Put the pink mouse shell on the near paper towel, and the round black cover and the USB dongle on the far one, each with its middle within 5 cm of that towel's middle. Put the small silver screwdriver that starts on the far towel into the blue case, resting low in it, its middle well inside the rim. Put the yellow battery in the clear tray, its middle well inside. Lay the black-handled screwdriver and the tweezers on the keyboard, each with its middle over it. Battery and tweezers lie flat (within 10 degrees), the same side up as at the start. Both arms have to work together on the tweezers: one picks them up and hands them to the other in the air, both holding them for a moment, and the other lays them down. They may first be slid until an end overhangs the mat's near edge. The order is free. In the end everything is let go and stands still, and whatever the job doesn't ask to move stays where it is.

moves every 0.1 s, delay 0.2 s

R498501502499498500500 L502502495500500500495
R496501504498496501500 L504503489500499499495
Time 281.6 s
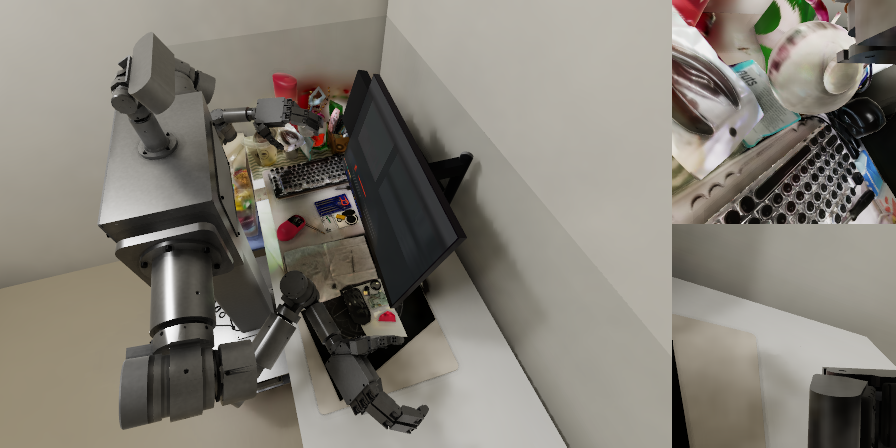C555 R538701287591533524485471595124e443702282 L465700490530595507591469526129e378698440

R496502505498495501500 L504504487e488493489
R496502505499495501500e485499497 L505503487e484493492
R496502504498495501500e484498498 L504503487
R496502504498495501500 L504504488500500499500
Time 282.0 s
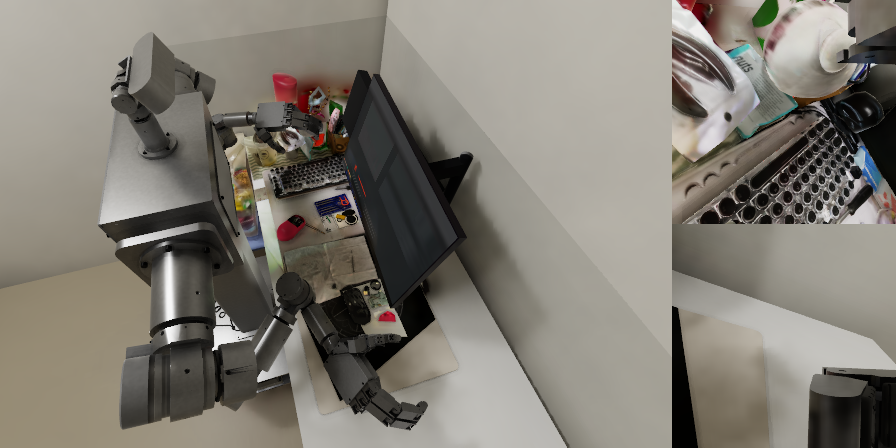C555 R537701289590535527482473595123e442702281 L466701486531595507591468526122e376696436

R495501504498495501500 L505504488
R496501504499496501500 L504502489
R497501504499496501500 L504503490500499499500e496494490
R496501504498496501500 L505503488e497493489
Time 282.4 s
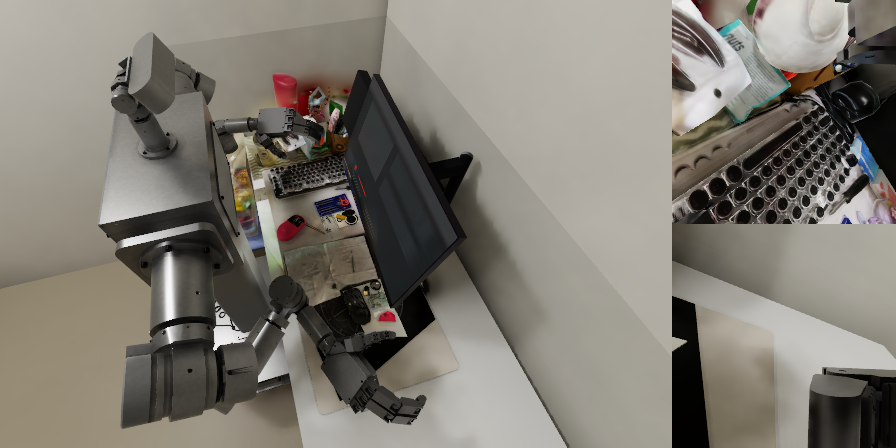C555 R535702291587537533475475594123e437702279 L468703480532595507591467526122e375694431

R495502504498496501500 L504503487
R496502505498495501500 L504504488500499499500
R496502505498495501500 L505504488
R496502505498495501500e488498495 L505503487499500499500
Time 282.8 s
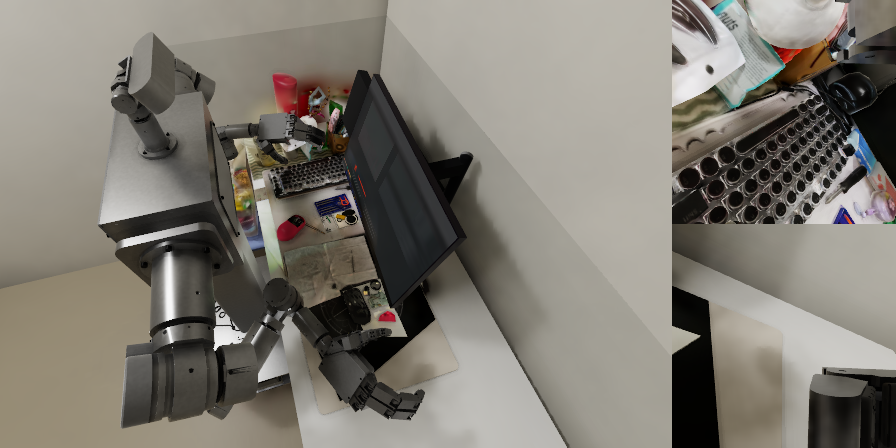C555 R534703293584539537471477593123e435701276 L469705475533594509590466526123e375691426

R495502505498495501500e487497496 L505503487
R496501503499496501500 L504503490500499499500
R496501503499496501493 L504503490
R496501504498496501493 L504503489
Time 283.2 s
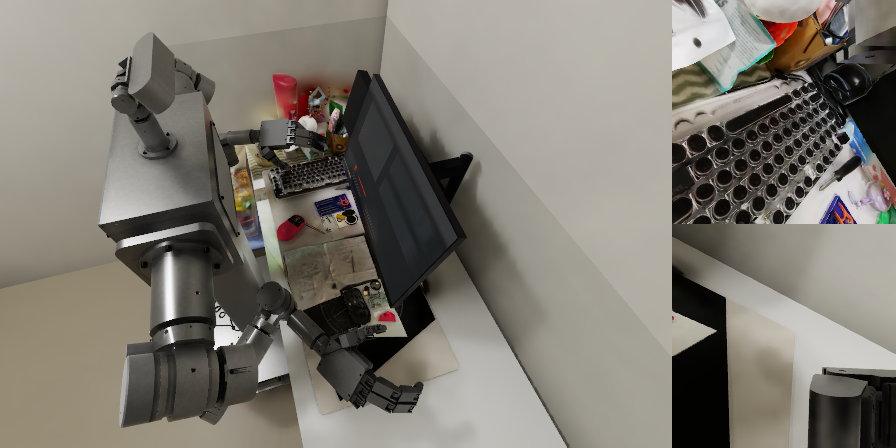C555 R533703295581542541464479591123e431701274 L471707470534594509590465526123e376688421

R496502505498495501505 L505504488500500499500
R496502505498495501500e488497495 L505504488
R495502505498495501500e486496497 L504504487499499499500e495493493
R495501505498495502500 L504503487e493492494
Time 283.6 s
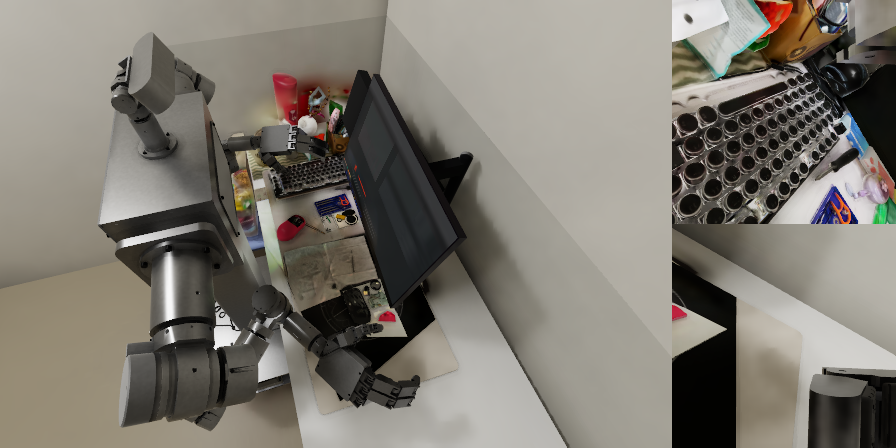C555 R531704297578544545459481589115e429701271 L472708465535593510590464526123e378685417

R496501504499495502500 L505503487499500499500
R496501504499496501500 L504503490
R496502504498496501500 L504503490
R496502504498496501500e489496497 L505503489500499499500e493494497
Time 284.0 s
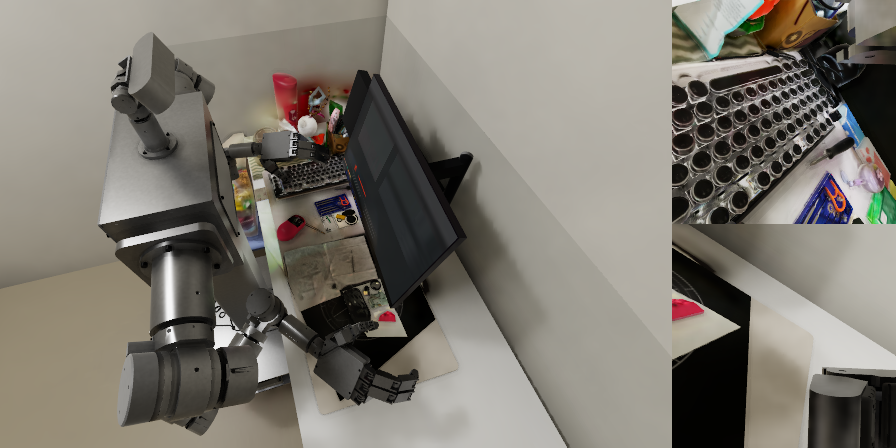C555 R530704299574547549454482587115e425699269 L474710459536593510589463526123e376682414

R496501505499495501500e487495498 L505503488e490494499
R495502505499495501500 L504504487
R495502504498495501500 L504504488500500499500
R495501505498495501500 L505504488
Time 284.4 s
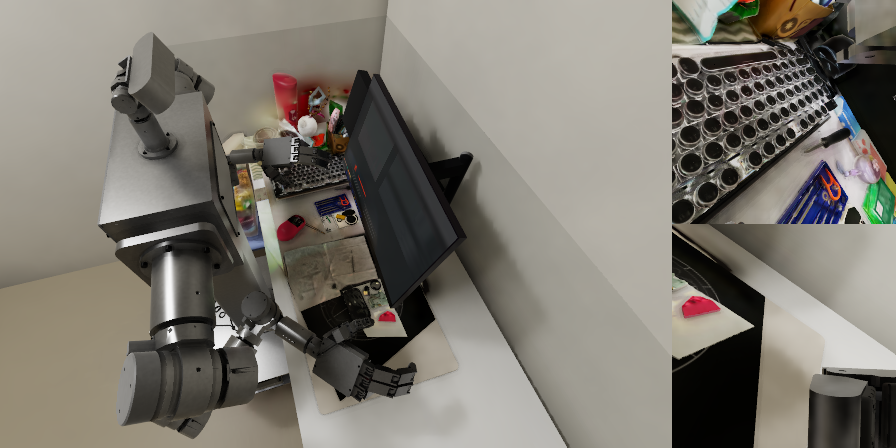C555 R529705301570550552449483584115e423698268 L475712455537592510588462527123e375680412

R495501505498495501500 L505504487e492496500
R496502504499496501500e489496499 L504503490500499499500e488497503
R496502504499496501500e488495500 L504503490
R496502504498496501500 L505503488
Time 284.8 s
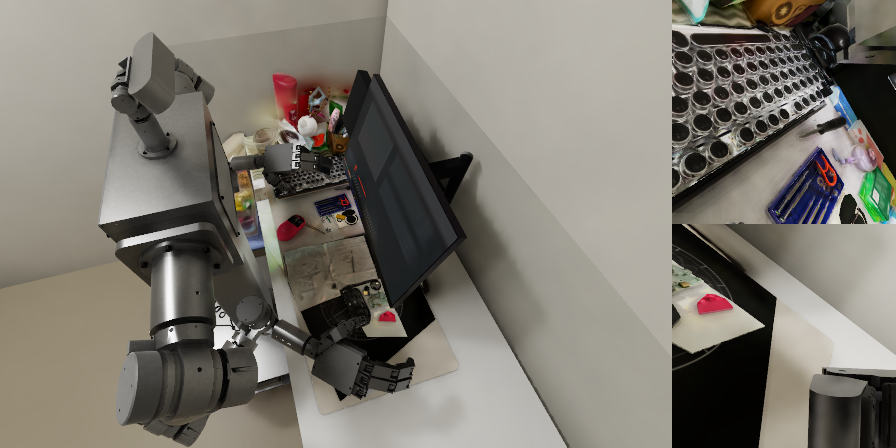C555 R527706304565552555443485581115e421698264 L477714449538592511588460527123e374677411

R496501505498495501500 L505504487
R495501505498495501500 L504504488500500499500e493498502
R495501505499495501500e490495496 L505504488e491500505
R495501505499495502500e489494498 L505504487
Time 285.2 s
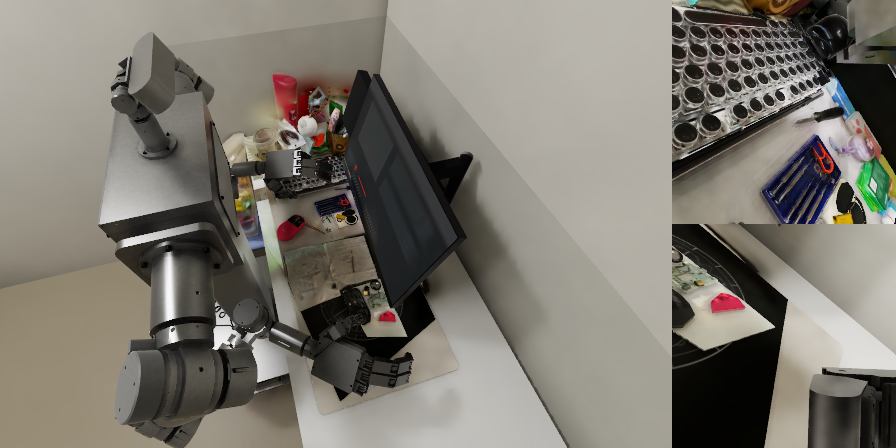C555 R526706305561554558439486578115e418696263 L478715444539591511588460527123e373675409

R495502504498496502500 L505503487500499499500
R496501504499496501500 L504503490
R495502506498494501492 L502501496e492502506
R492503510496491502492 Le489504510
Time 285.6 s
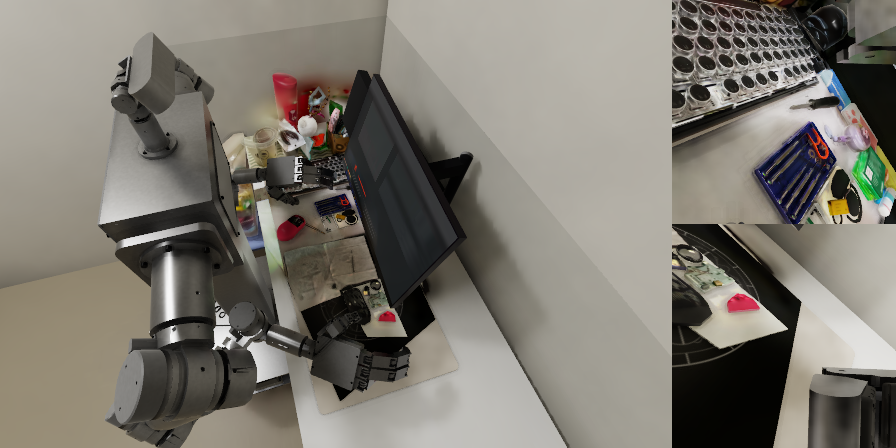C555 R524707307556557560434487574115e415695261 L479717439540591512587458527123e371675410

R491503511496490503500e490492488
R493503508497492502500e489493493
R493503508497492502500
R492503510497491502500
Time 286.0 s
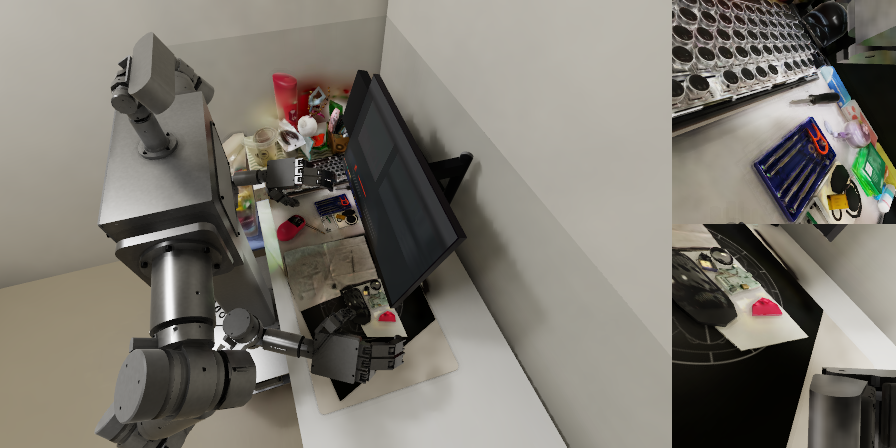C555 R521708312546562564426488566106e413693256 L479718438540591512587459527123e369675412

R491503511497490503500 Le494503506
R493502508497492502500 Le493503507
R493503509497492502492e494494493
R492504511497491502492e493494493
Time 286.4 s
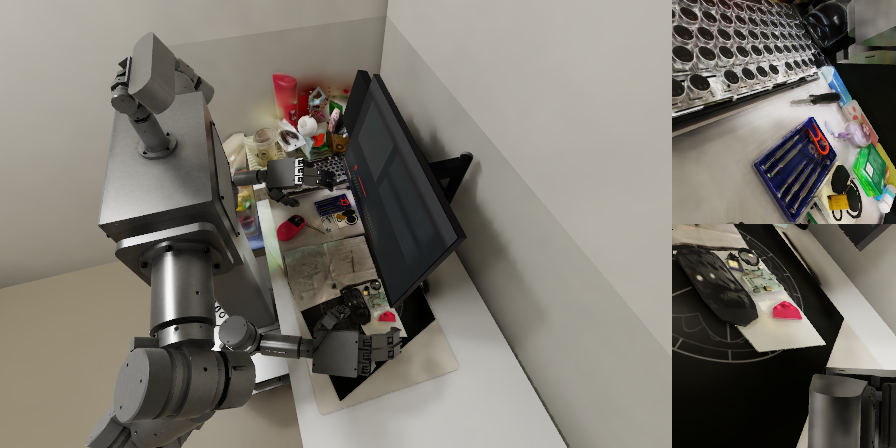C555 R519709315537566565419489557106e412691252 L479718438539591512587459527123e368675412

R491504511497490502500
R493503509497492502500
R494504509497492502500
R493504511497491502500
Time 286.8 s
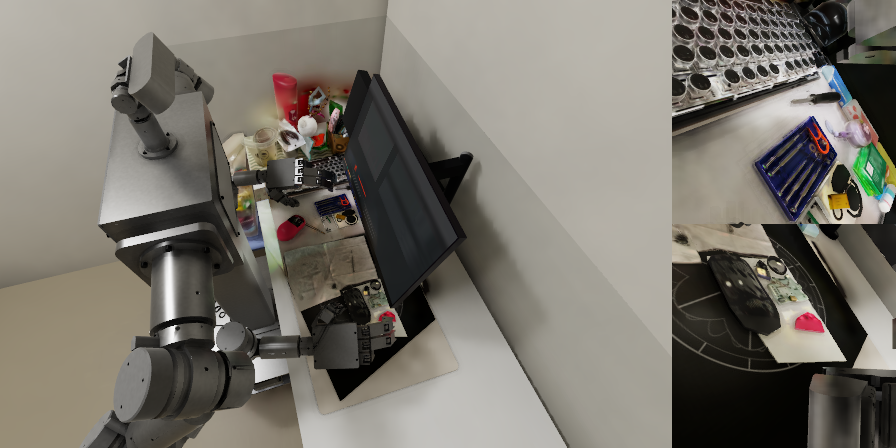C555 R516711320527570566412489547097e412690248 L479718438539591512587459527123e367676413

R493504512497491502500
R493505512497491502500
R493505512498492501500e501499496 Le496502505
R494506512498492500500e501500499 Le496502505
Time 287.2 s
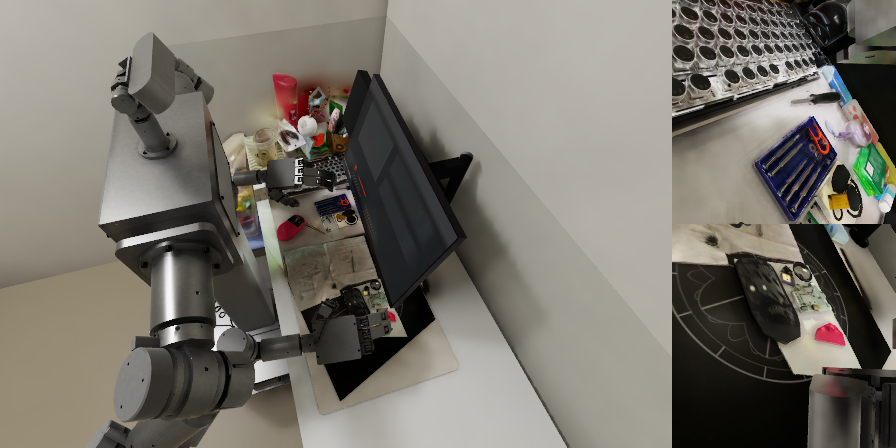C555 R514713324517574565408489538097e413689245 L479718438539591512587459527123e367676413

R495506511498493500500
R495506511498493501500
R495505510498494501500
R496503508499495500500
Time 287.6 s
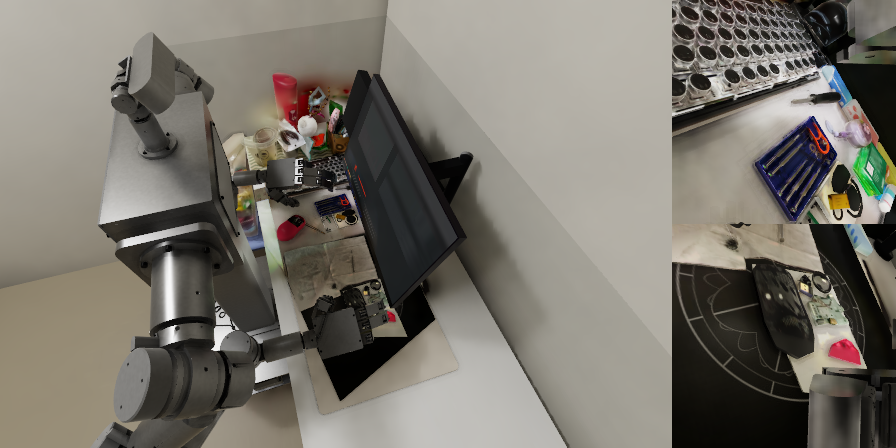C555 R512715329509577563404489526097e415690244 L479718438539591512587459527123e366676414

R497503507499496500500
R497504507499496500500
R496504507499496500500
R497504506499497500500
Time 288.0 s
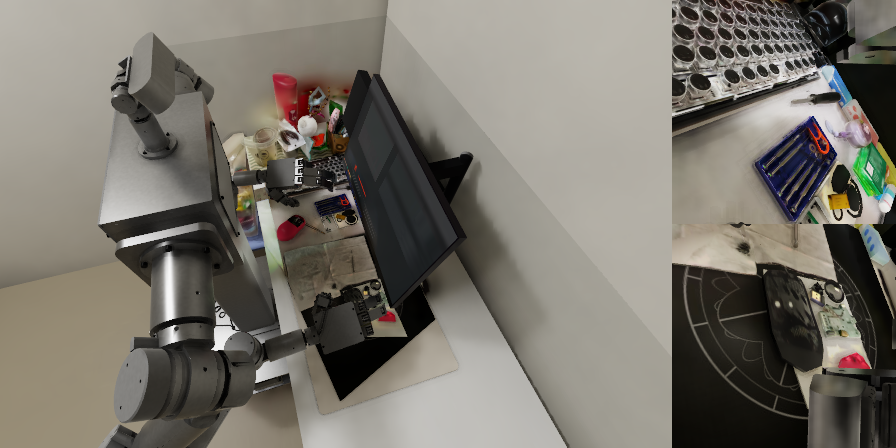C555 R511717333505578562403490520097e417691243 L479718438539591512587459527123e366676414

R497504506500497500500
R497503505
R497502504499498500500e498500502
R497502504499498500500
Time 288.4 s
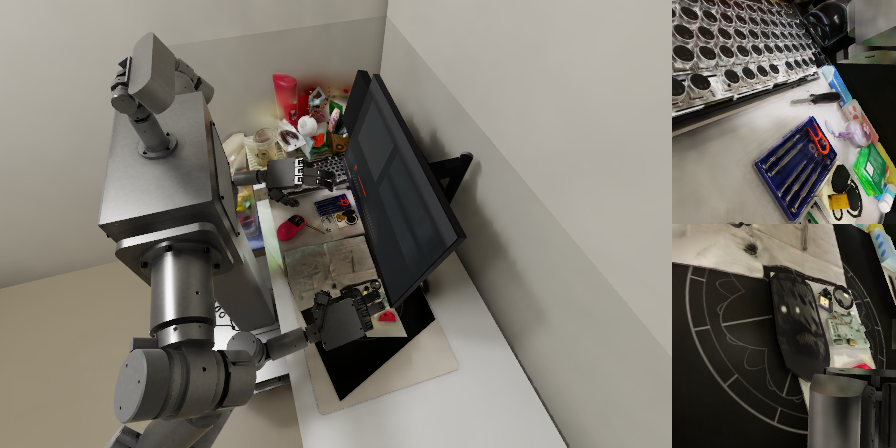C555 R510719335503579561402491516097e419691243 L479718438539591512587459527123e366676414

R497502503500498500500
R498502503500498500500
R498502503
R498501503500498500500
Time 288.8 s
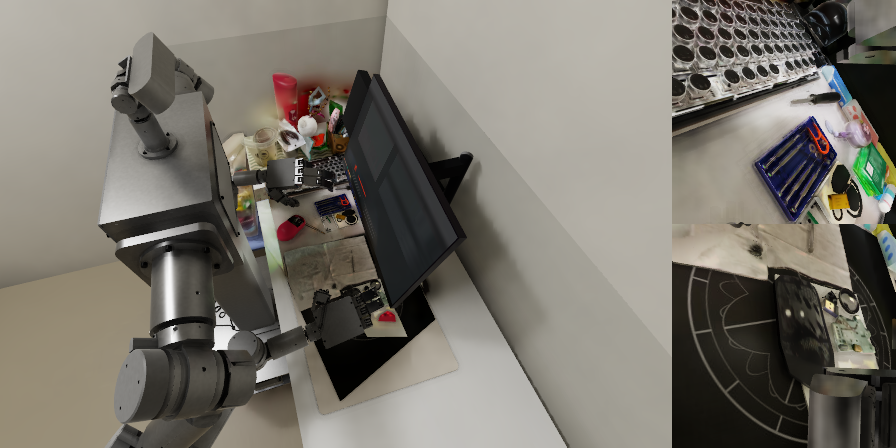C555 R509720337501580560401491514097e419692243 L479718438539591512587459527123e366676414

R498501502
R498501502499498500500
R497501502
R497501502
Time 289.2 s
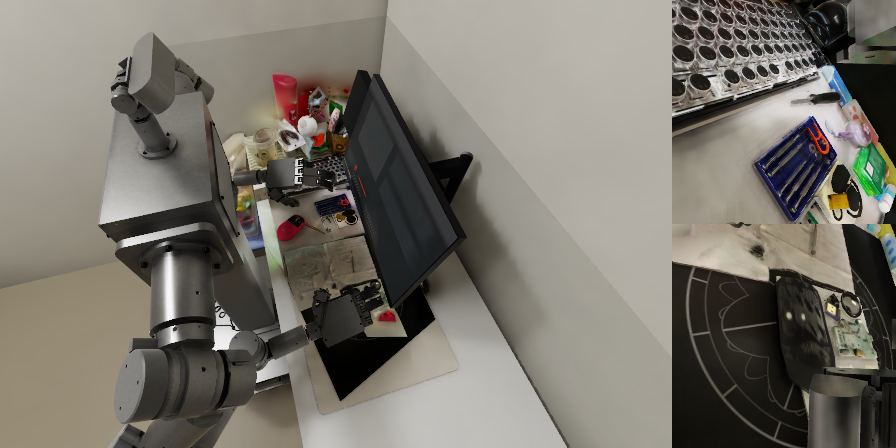C555 R509720338501580560401491512097e420692243 L479718438539591512587459527123e366676414

R498501502
R498501502500498500500
R498501502
R498501502e498500501
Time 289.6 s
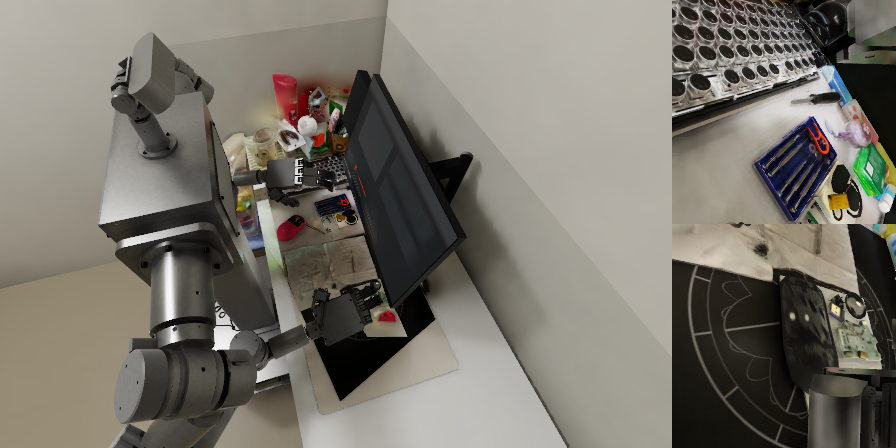C555 R509721339500581559401492511097e421692243 L479718438539591512587459527123e366676414

R498501502
R498501502500499501500
R498501502500498501500
R498500501
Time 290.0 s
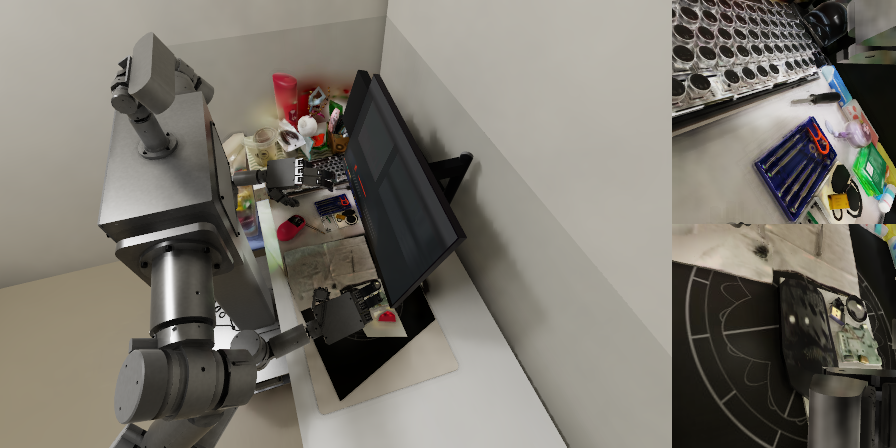C555 R509722339500581559401492510097e421692244 L479718438539591512587459527123e366676414

hold
hold
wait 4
R500501506497499498491
R500503512494499496491
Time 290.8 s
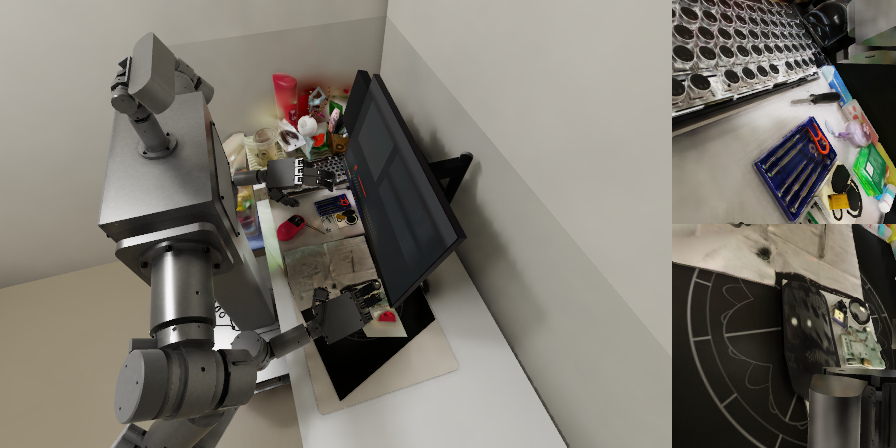C555 R508722340498581559401491508097e421693244 L479718438539591512587459527123e366676414

R500503514493499496500
R500503514493498496500
R500502509497499498500
R500502509497499498492
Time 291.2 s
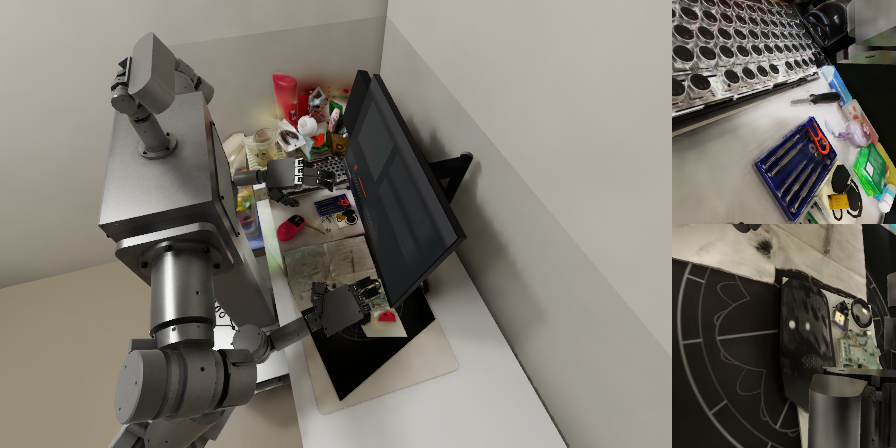C555 R509723344501586551400497507086e421694248 L479718438539591512587459527123e366676414

R500503512494499496492
R501503514493499496500e494503519
R501503513493498496500e493502519
R500501508497499498500
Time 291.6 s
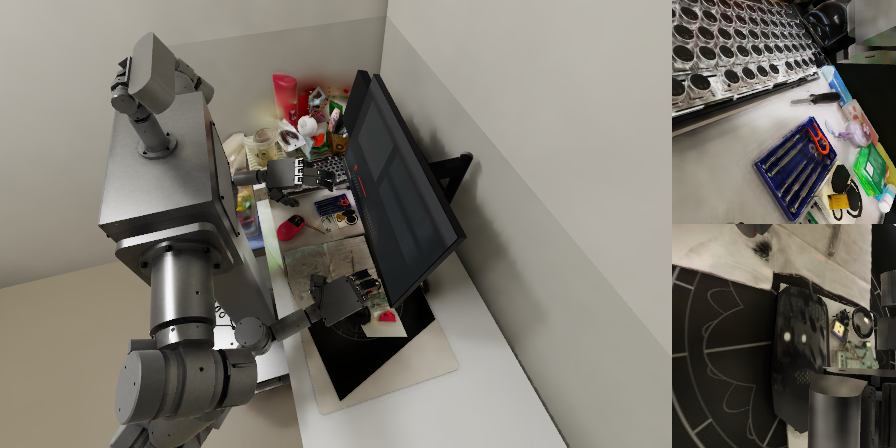C555 R508725349504589544400502505077e421696253 L479718438539591512587459527123e366676414

R500502508496499498491
R500503512494498497491
R500503514494498496500
R500503513494499496500
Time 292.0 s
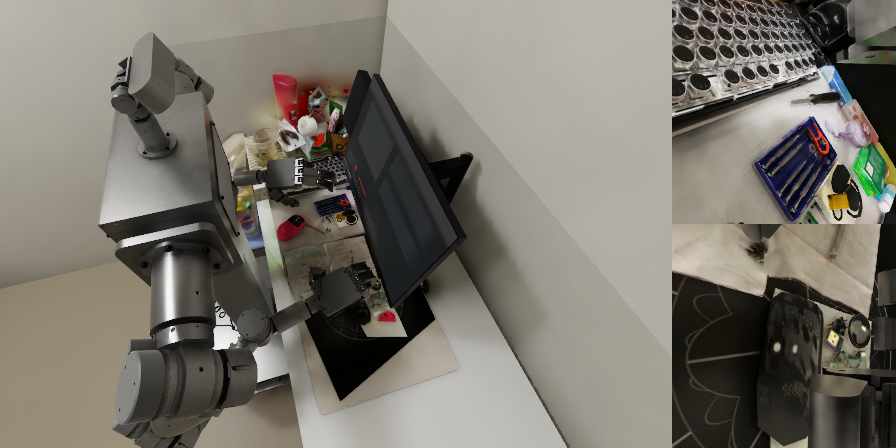C555 R509726353508593537400507503068e419696259 L479718438539591512587459527123e366676414

R500502508496500498500e494499513
R500502508497499498491e493499514
R500502510496498497491
R501502510495499497500
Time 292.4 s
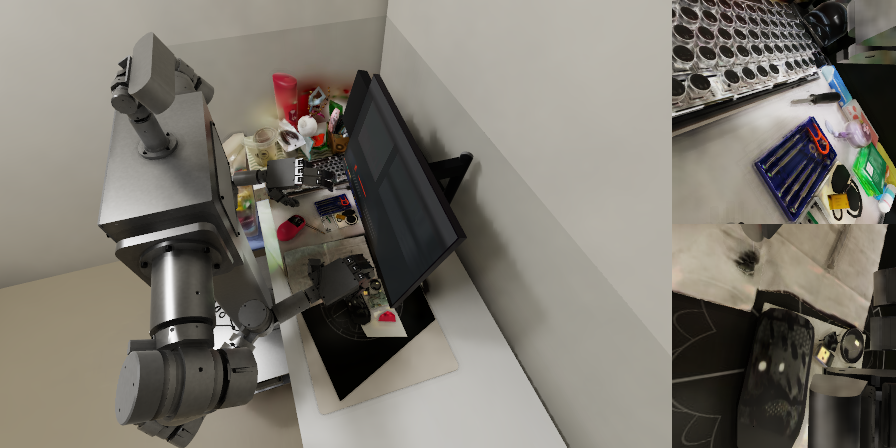C555 R509726358511595530401512500064e419697265 L479718438539591512587459527123e366676414

R500502509495499498500
R500502508496499498500
R500502507497499498500
R500501505498500498500
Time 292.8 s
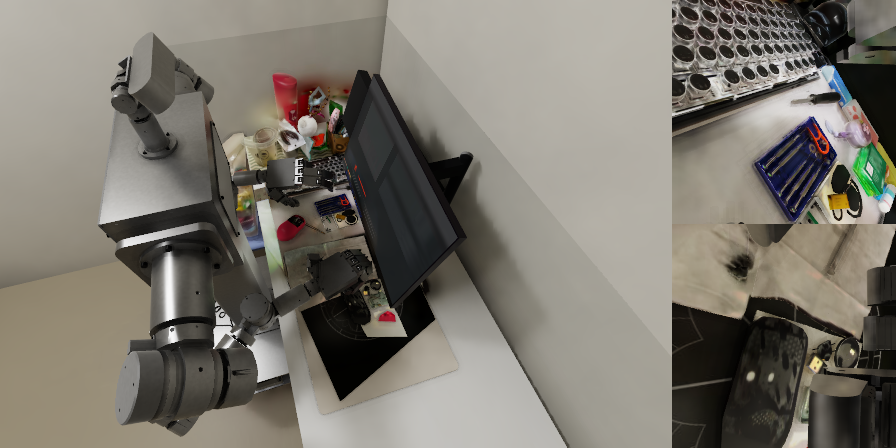C555 R509728362515596523401516497057e418697270 L479718438539591512587459527123e366676414

R500501505498500499492
R500501505497499499492e495498510
R500501505498499499500
R500501504498500499500
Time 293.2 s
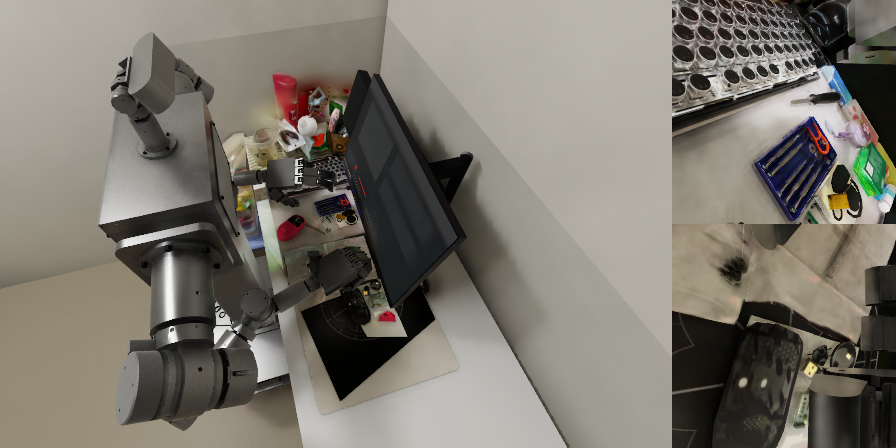C555 R509728364517597519402518496049e418697272 L479718438539591512587459527123e366676414

R500501504498500499500
R500501504498500499500
R500501503
R500501503499499499500
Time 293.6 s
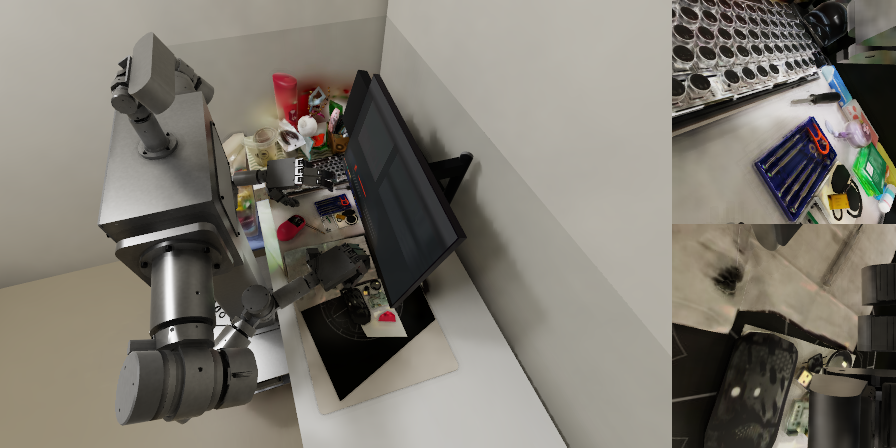C555 R509729366518597516402519495048e417696275 L479718438539591512587459527123e366676414

R500501503
R500500503499500499500e495497507
R500500502e494496508
R500501502498500499500
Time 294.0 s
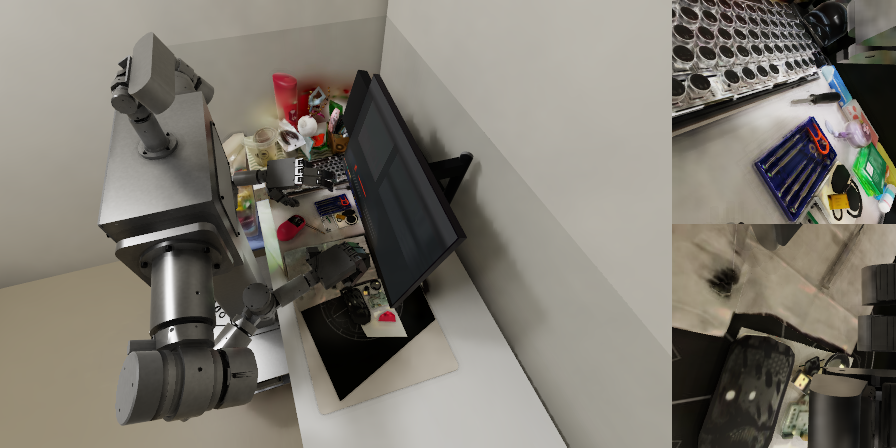C555 R509729367519597515402520494048e418696276 L479718438539591512587459527123e366676414

R500501502
R500501502499499500500
R500501502
R500501503499500499500
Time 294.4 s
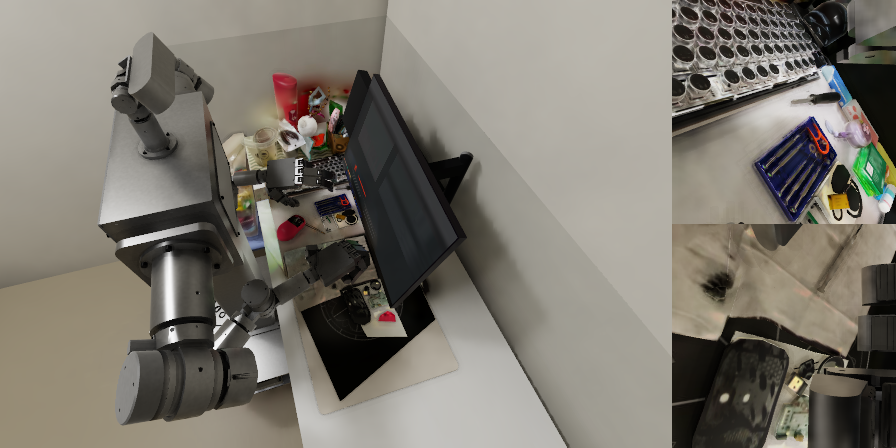C555 R509729368521597513403522493048e416696278 L479718438539591512587459527123e366676414

R500500503
R500500502498500499500
hold
hold
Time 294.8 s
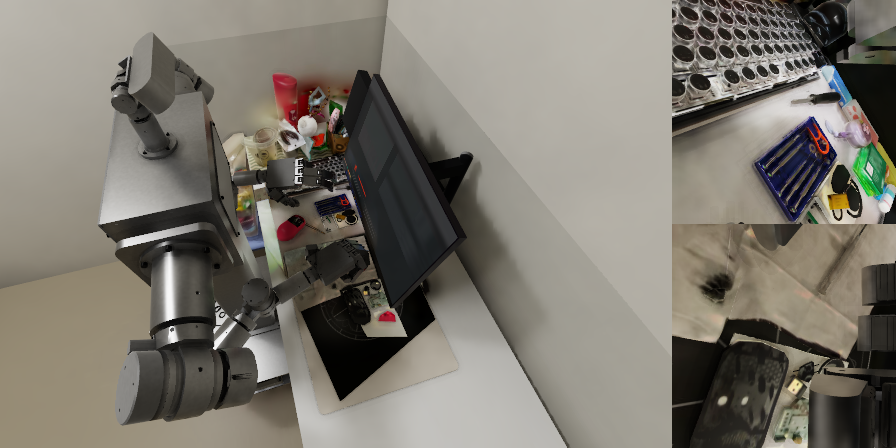C555 R509730369522597511403523492048e416695279 L479718438539591512587459527123e366676414

hold
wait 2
R503503501499501500491
R506506502498502501491
R507506502498502501500
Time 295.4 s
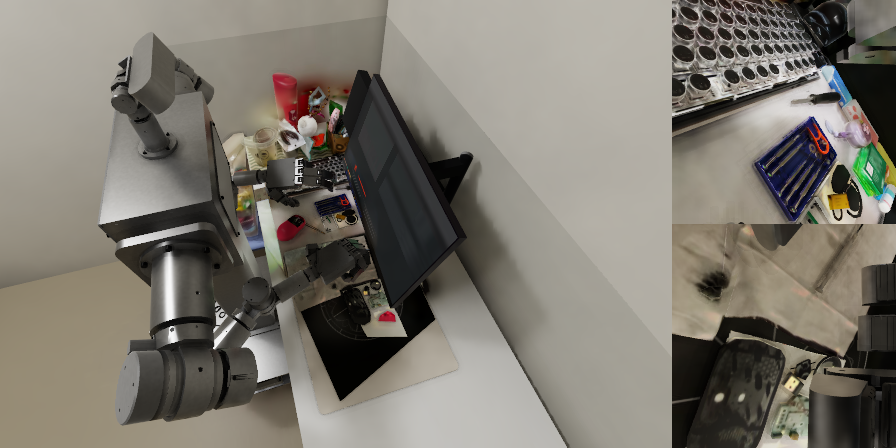C555 R509730369522597510403523492048e416695280 L479718438539591512587459527123e366676414

R506505502499502501500
R506505502499502500500
R504503501
R504503501499501500489
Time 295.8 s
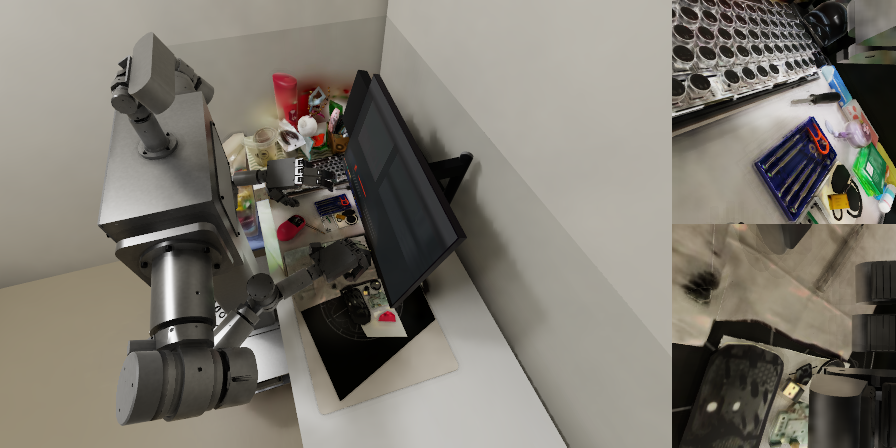C555 R511732370521598507403521494038e417695284 L479718438539591512587459527123e366676414

R504504501498501501489e499498509
R504503501
R503503501500501501500
R503503501499502500500
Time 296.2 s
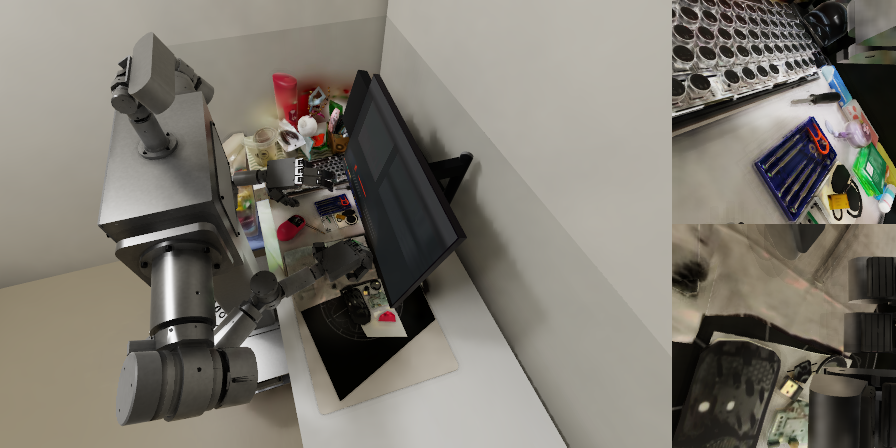C555 R514734370521598504402521496025e418695286 L479718438539591512587459527123e366676414

R503502501
R502502500
R502502500
R502502500499501500500
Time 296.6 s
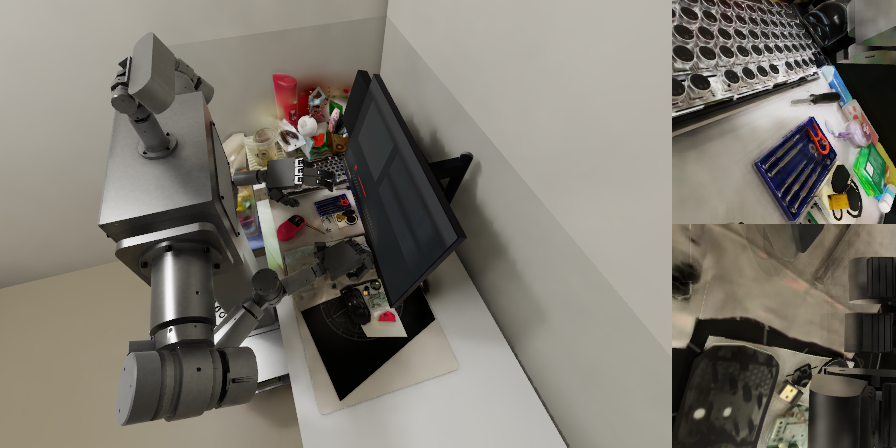C555 R514735371521598503402521496026e419695288 L479718438539591512587459527123e366676414

R502502501
R502501501
R501501500
R501502500
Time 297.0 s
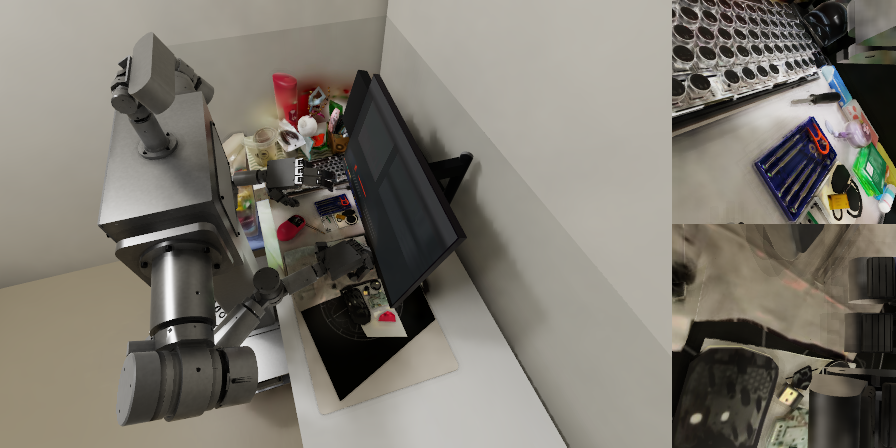C555 R515736371520598502402520497026e420695289 L479718438539591512587459527123e366676414

R501502500
R501502500
R501502500
R502502500
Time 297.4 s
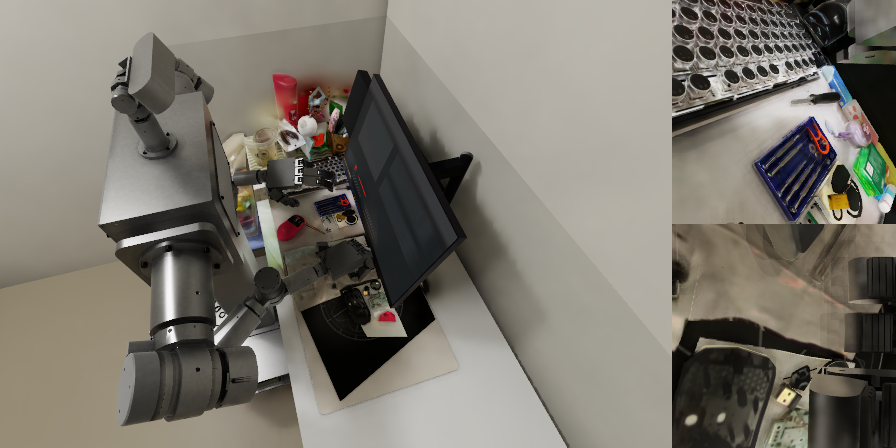C555 R516736371520598502402520497026e420695289 L479718438539591512587459527123e366676414

R502502501
R501502501
hold
hold
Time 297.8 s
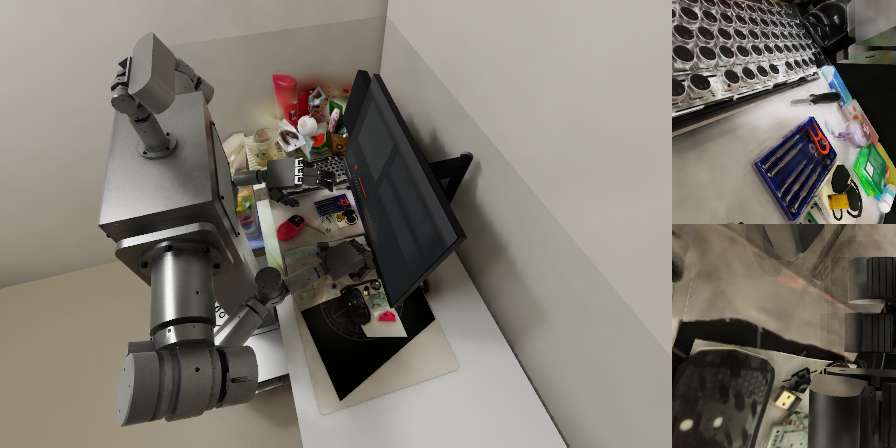C555 R516737372520598502402520497026e421696289 L479718438539591512587459527123e366676414

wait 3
R501501499
R502501498
R502501498
R502501499
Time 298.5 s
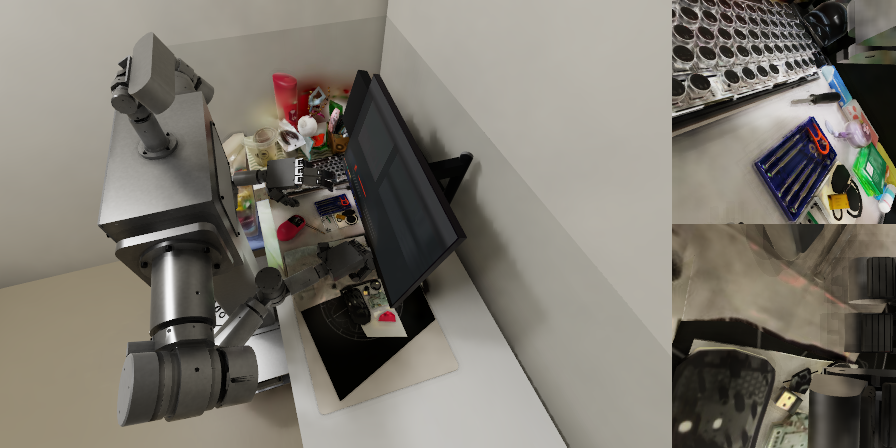C555 R516738371520598502402521497026e422696289 L479718438539591512587459527123e366676414

hold
R500502500500500500495
R500503500500500501495
R500502500500500500494
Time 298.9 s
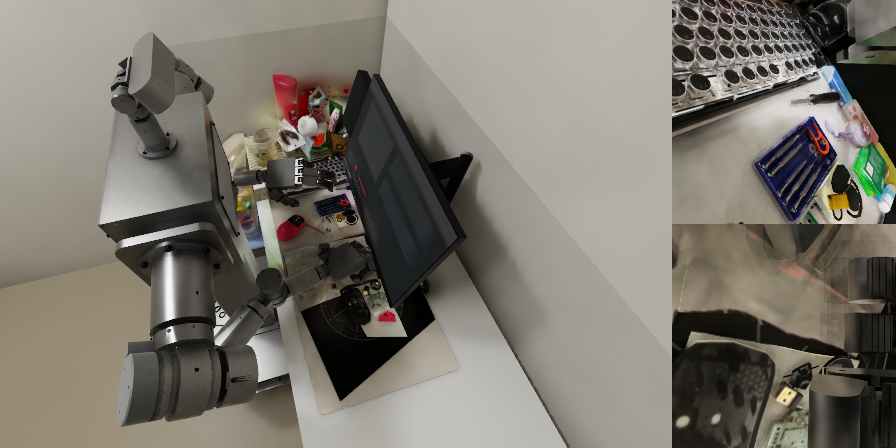C555 R517738371521598502402521498025e422696288 L479718438539591512587459527123e366676414

R500502500
hold
R501501500
R501502500
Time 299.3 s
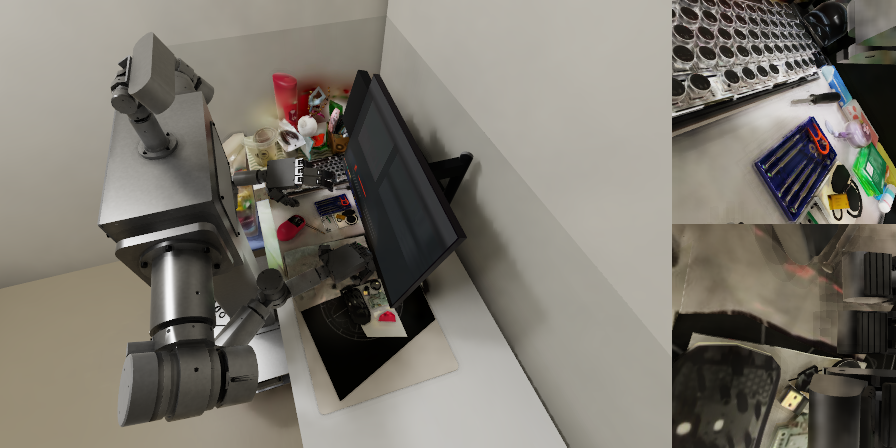C555 R517739370520598502402520498014e423696288 L479718438539591512587459527123e366676414

R500502500
R500502500
R500502500
hold
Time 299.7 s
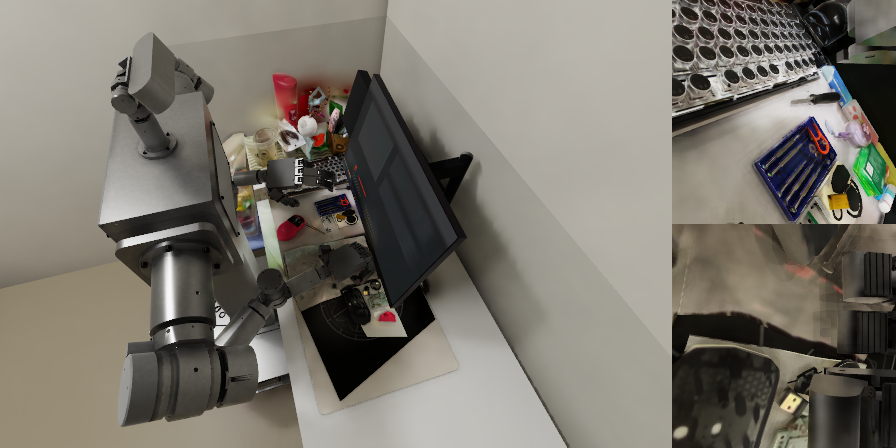C555 R517740371520598502402520498014e424697288 L479718438539591512587459527123e366676414

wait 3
R500500501
R500500502501500501500
R500500502
R500500501
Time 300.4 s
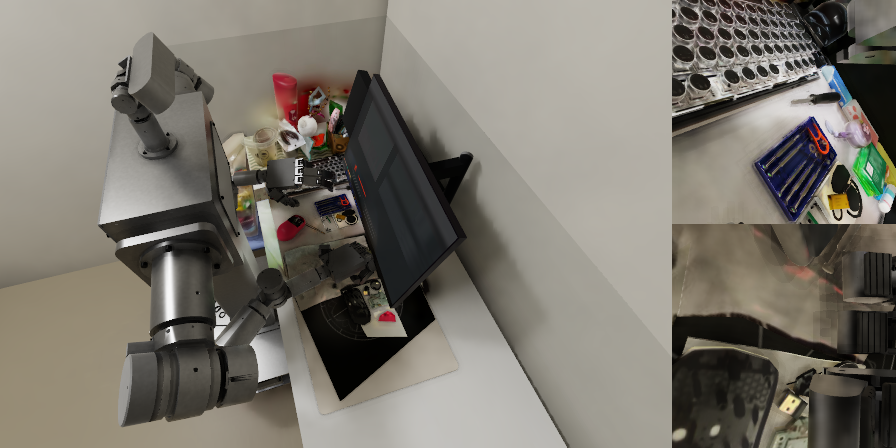C555 R518740371521598503402521498014e424697288 L479718438539591512587459527123e366676414

R500501501
R500502500
R500502500
R500502500500500500495
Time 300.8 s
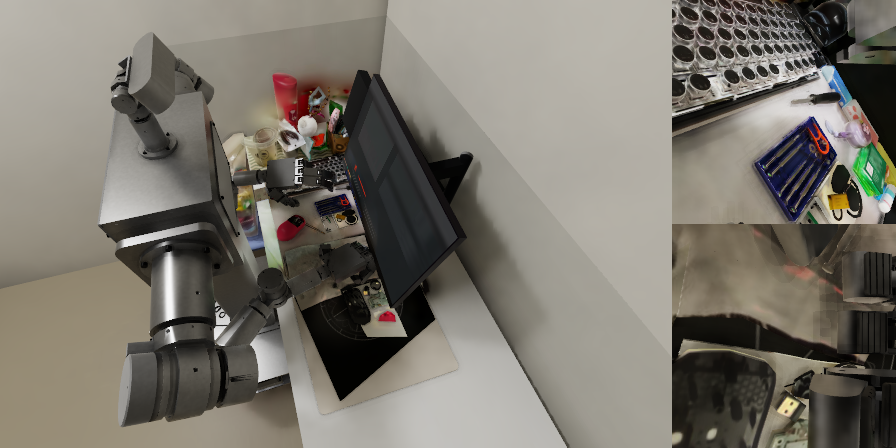C555 R518740371520598503402520498014e425697288 L479718438539591512587459527123e366676414

R500502500500500500495
R500503500
R500503500
R500502500
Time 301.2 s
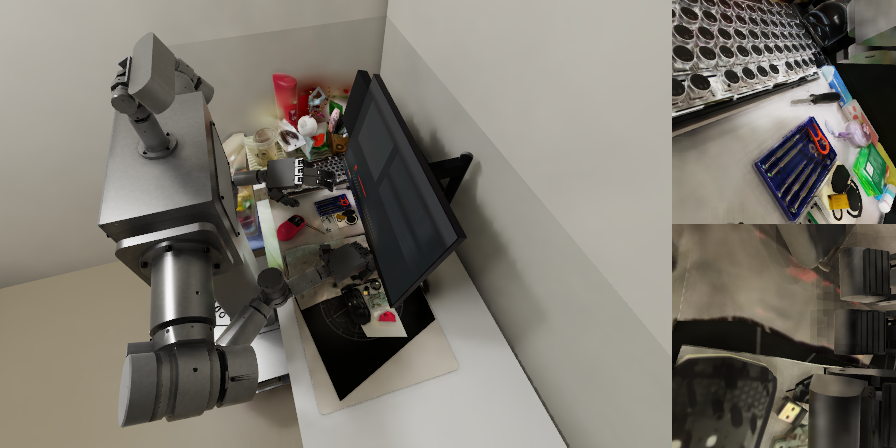C555 R518741372520598504402520498008e425697288 L479718438539591512587459527123e366676414

hold
R500501500500500501495
R500501500500500501495
hold
